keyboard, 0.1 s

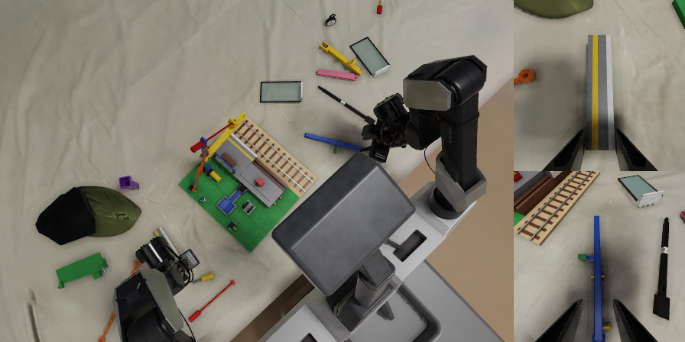R 312 1003 291, -32 94 10, 28 0 96, 33. L -217 1046 -45, -10 99 13, 81 1 58, 28. Camera 1060, 0 98 21, 100 0 0

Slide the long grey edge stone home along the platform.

L> a1 x28
